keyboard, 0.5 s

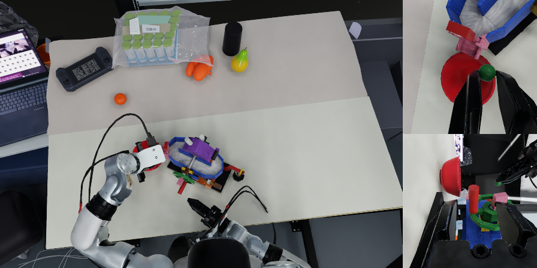R -37 941 139, -81 0 58, 0 -100 -1, 36. L -148 873 255, 37 85 37, 33 26 -91, 14. Camera 1021, -1 93 36, 100 1 0

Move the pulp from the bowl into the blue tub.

R> x1 L> d64 r25 s15 i17 e42 j13 x14
